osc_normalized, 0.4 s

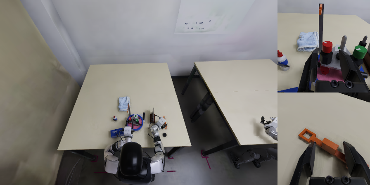R 381 -285 14, 53 -75 -38, -81 -58 2, 46. L 312 47 184, 100 -2 -7, -2 -100 -5, 35. Camera -65 -41 1072, 62 1 -79, 0 -100 -2

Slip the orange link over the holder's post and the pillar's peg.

[0.007, -0.004, -0.002, 0.000, 0.000, 0.000, -0.15, 0.000, 0.000, 0.000, 0.000, 0.000, 0.000, 0.11]
